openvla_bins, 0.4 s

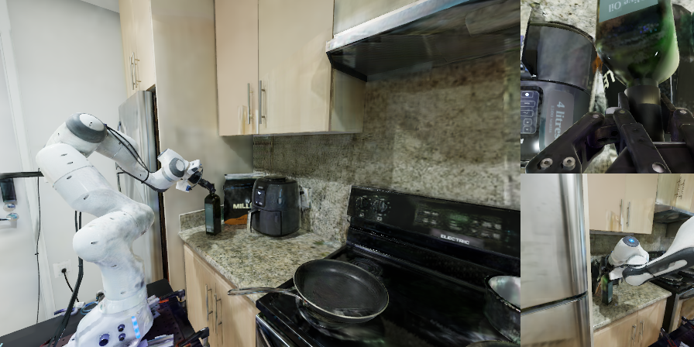R -283 97 1253, 58 58 56, -64 -9 76, 31. Camera 544, 0 -99 -14

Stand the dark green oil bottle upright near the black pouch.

128 129 128 128 128 129 207
